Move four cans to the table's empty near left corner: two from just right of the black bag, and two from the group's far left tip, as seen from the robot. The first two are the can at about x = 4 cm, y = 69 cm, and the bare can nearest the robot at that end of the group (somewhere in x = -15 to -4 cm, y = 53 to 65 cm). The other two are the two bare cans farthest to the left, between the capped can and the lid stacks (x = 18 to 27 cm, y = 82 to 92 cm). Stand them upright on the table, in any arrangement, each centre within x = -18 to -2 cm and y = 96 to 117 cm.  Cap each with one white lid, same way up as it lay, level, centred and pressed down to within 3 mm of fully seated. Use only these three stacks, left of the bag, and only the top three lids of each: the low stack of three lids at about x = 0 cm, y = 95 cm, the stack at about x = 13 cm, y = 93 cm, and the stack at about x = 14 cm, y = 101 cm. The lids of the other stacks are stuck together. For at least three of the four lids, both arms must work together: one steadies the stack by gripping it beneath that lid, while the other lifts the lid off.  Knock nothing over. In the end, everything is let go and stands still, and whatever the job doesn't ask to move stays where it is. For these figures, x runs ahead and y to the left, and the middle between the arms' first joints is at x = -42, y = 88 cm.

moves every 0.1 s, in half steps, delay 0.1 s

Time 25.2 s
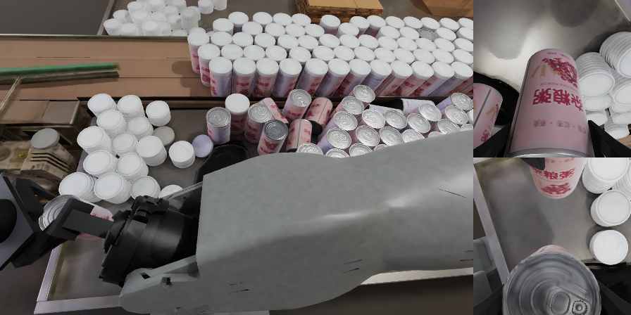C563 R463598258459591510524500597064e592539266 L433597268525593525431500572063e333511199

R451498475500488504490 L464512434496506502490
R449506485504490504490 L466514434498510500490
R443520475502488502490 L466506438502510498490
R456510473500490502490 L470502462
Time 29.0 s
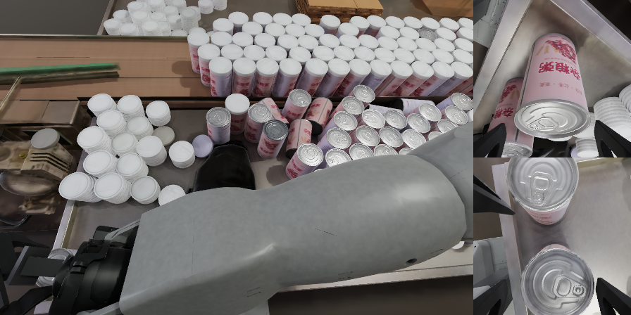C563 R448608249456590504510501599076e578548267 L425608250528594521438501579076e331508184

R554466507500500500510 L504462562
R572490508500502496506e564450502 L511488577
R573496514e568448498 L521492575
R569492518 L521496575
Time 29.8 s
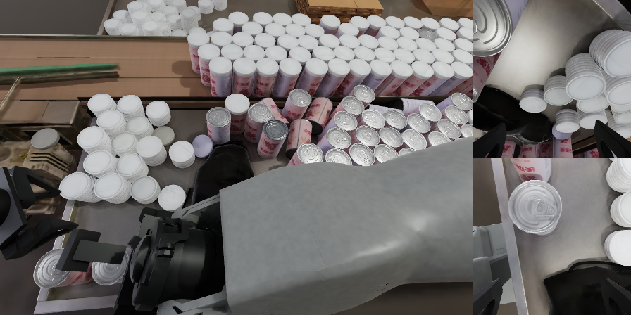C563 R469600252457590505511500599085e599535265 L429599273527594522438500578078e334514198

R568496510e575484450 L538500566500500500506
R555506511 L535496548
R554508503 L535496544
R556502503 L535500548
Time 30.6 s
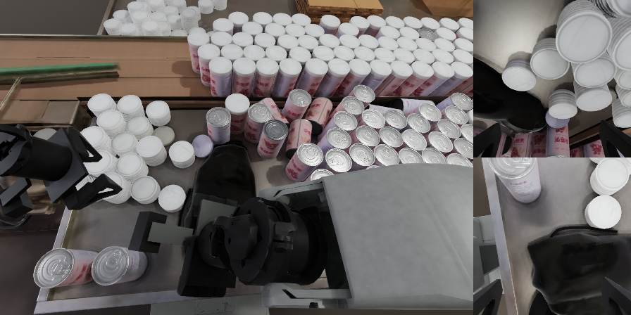C563 R488598257456590507511498599085e619528250 L444600290528594520438502579085e343524218

R570502504e560480432 L554488567
R551496521e544496443 L547486547
R551500513 L544496535e529492558
R563514486494500498500 L544500541e532488562
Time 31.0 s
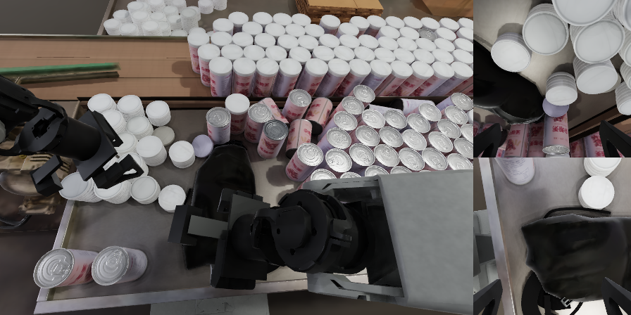C563 R498598259456589507511498599085e628525240 L453599299528594521438501579085e349525229

R572506498e548478431 L553498557
R551498517e533492444 L551482551506502498500
R549500513 L547486543
R561512490494500500500 L544500541e539490554
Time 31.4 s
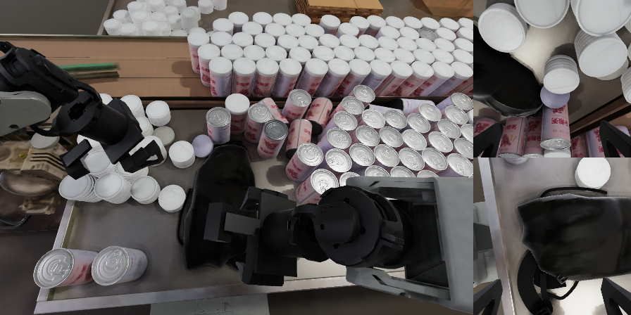C563 R508598260456590507511497599085e635521231 L461598307528593522438500579085e356525240

R572506500 L551504551e550488565
R553500511e525486449 L546496535
R549496515e521488449 L549480547
R556504505 L547490549
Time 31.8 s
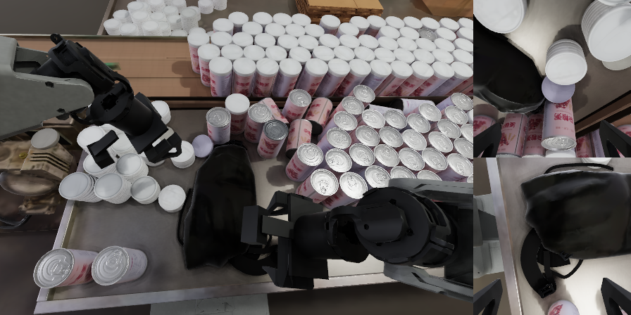C563 R519597261456590506510499599085e640516221 L470600312528594520439501579085e363524249

R573516486492502498500 L551502555e555492555
R558512498496504496500 L544500531e539484544
R549500513 L546492535
R553500511 L547490549
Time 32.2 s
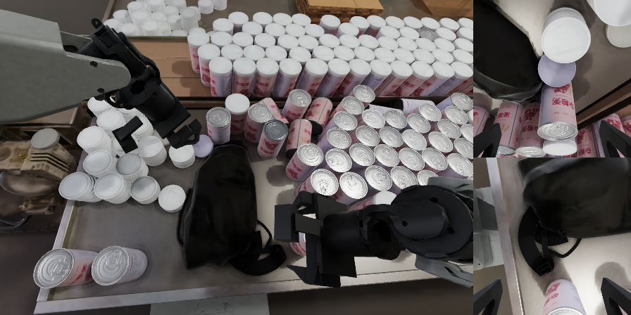C563 R530599260457590504511501599085e644511212 L478600319527594520439501579085e372523258

R570500510 L552496559
R557502514 L546496533
R546502509 L542496527e540486533
R536502506 L534500526e538484530
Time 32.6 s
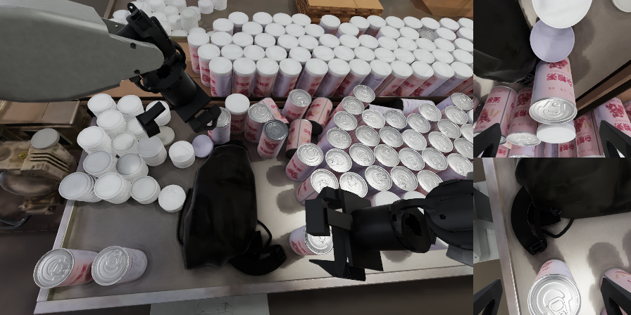C563 R540600262457590504511501599085e647506206 L487599328528594521438500579085e380523264

R538500506 L530498540
R538502506 L534492532
R532502508 L529496524
R518500503 L519498515
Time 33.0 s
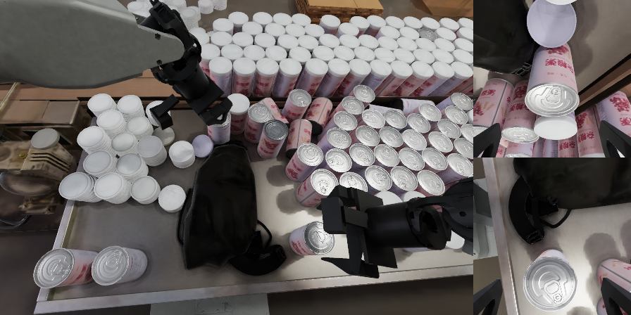C563 R545600263456590504511501599085e648503202 L492600333527594521438500579085e386522268

R512506503 L509506513
R506510502 L504512508
R506514500 L502514508
R504516498 L504514508
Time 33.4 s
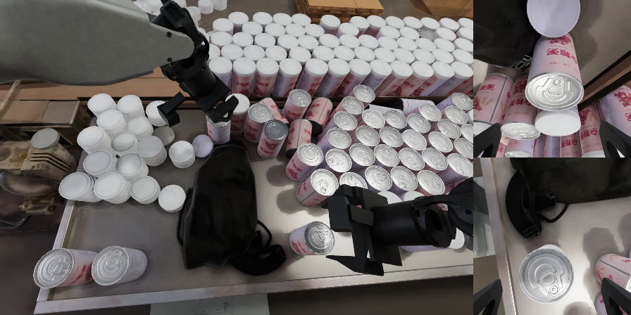C563 R548600263457590505511500599085e648502201 L495600335527594521438500579085e389522270

R504516500 L506512506
R502516498 L506514504
R498510498 L502512500
R496506498 L500506500
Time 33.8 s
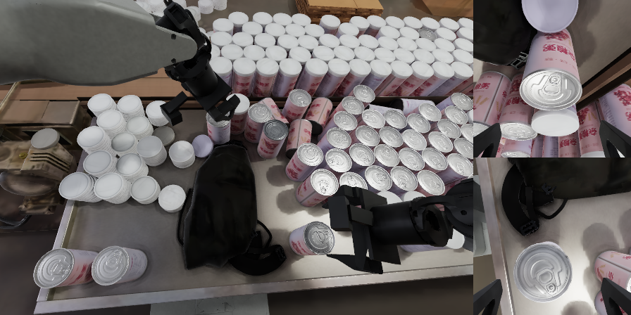C563 R549603264457590505511500599085e648503202 L496601336527594522438500579085e391522270

R496502498
hold
R498502498
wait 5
R494518494 L500522502
R489536489 L500542504
R489532487 L498538500
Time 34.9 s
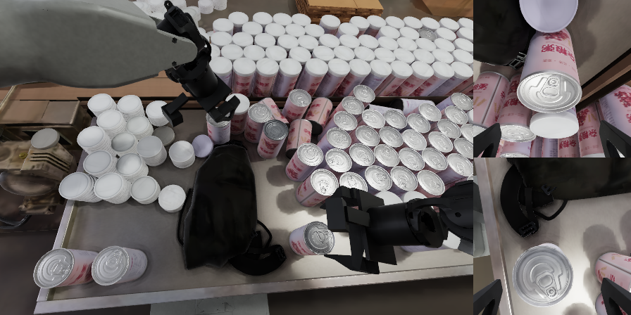C563 R548605264457590506512499599085e648504202 L495603338528593523438499578085e391523270

R493526492 L502534492
R498524500 L506528496
R502526502 L506528498
R498522498 L504520500e508524493
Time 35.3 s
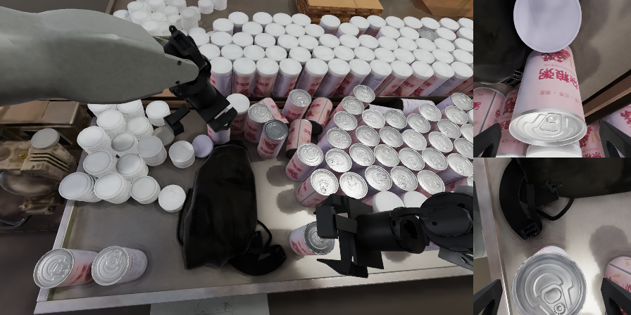C563 R547610263457590505511500599085e647506205 L495611337527594522438499578085e393526270

R498518496 L504518498e505526490
R500516500 L502520494
R500514502e498516498 L498520496
R500514500e498516496 L500516498
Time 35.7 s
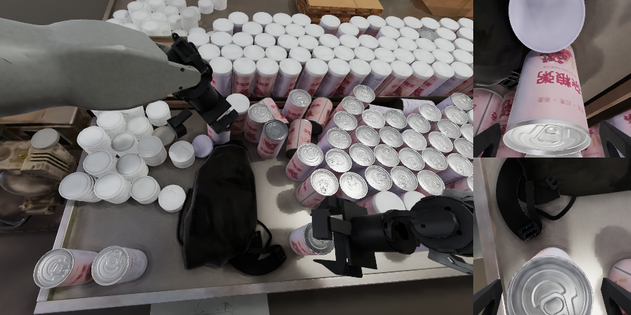C563 R547614262456590505511500599085e646508206 L496614337528593523438500578085e394530269

R500520492 L502516498
R501524482 L502512496
R501514488496500500460 L504508496500500500460
R500500500500500500460 L504502498500500500460e502510496
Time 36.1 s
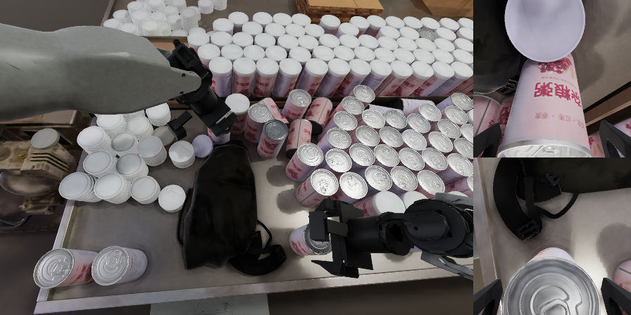C563 R547617262457590504511501599079e646510206 L495616337527594522438500578079e394531269

R500496504500500500460 L502500500500500500460
R500498502500500500460 L500504496498500500460
R500498504500500500460 L500502498500500500460
R500498502500500500460 L500498502500500500460
